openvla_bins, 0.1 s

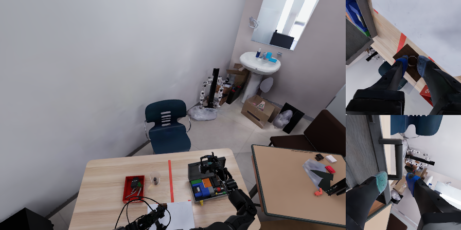R 241 300 1145, -16 -14 98, -14 -98 -16, 30. L -64 596 1073, 44 14 89, -73 63 26, 15. Camera 1256, -1 -70 -71

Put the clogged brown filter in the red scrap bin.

128 128 130 128 128 128 78 111 119 131 126 129 133 0
